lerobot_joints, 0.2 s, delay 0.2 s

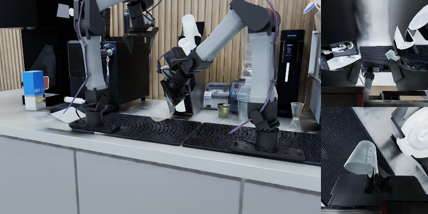R joints 71 94 51 4 19 0, 188 65 87, 55 58 -60, 81 -54 21, 8. L joints -15 85 107 -85 -8 -12, 275 252 305, 48 1 -88, -1 -100 -2, 87. Camera -831 -329 306, 90 39 -21, 40 -92 0
{"right_j1.pos": 71.2, "right_j2.pos": 93.9, "right_j3.pos": 50.6, "right_j4.pos": 3.9, "right_j5.pos": 19.3, "right_j6.pos": -0.4, "right_grip.pos": 9, "left_j1.pos": -14.8, "left_j2.pos": 84.5, "left_j3.pos": 107.1, "left_j4.pos": -84.8, "left_j5.pos": -7.6, "left_j6.pos": -12.3, "left_grip.pos": 100}

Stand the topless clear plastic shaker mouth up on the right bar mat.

{"right_j1.pos": 65.8, "right_j2.pos": 85.8, "right_j3.pos": 53.4, "right_j4.pos": -18.1, "right_j5.pos": 10.5, "right_j6.pos": -3.6, "right_grip.pos": 0, "left_j1.pos": -14.8, "left_j2.pos": 84.5, "left_j3.pos": 107.1, "left_j4.pos": -84.8, "left_j5.pos": -7.6, "left_j6.pos": -12.3, "left_grip.pos": 100}
